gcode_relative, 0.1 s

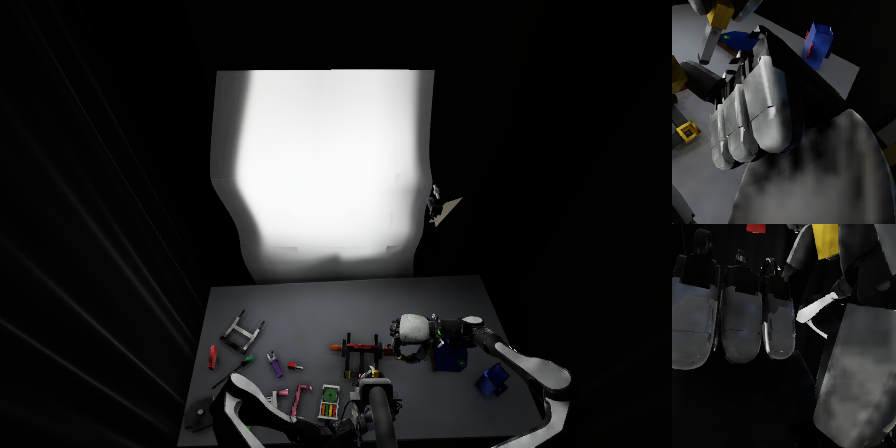R 358 -158 165, -54 42 -73, -47 -87 -15, 16, tips 32 96 73, 33 53 78, 25 75 10, 40 75 -2, 55 74 -18. L 315 -66 148, 94 -5 -34, -11 -98 -15, 16, tips 35 -94 68, 35 -51 69, 16 -73 11, 31 -72 -4, 44 -72 -18. Camera -56 55 1193, 70 -2 -71, -4 -100 -2

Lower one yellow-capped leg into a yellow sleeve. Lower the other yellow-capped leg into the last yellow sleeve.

T1 G91 G1 X0.0 Y0.0 Z0.0 A0.0 B0.0 C0.0 S0.0
T2 G91 G1 X-2.2 Y-2.3 Z-5.8 A-1.8 B2.2 C-0.3 S0.0
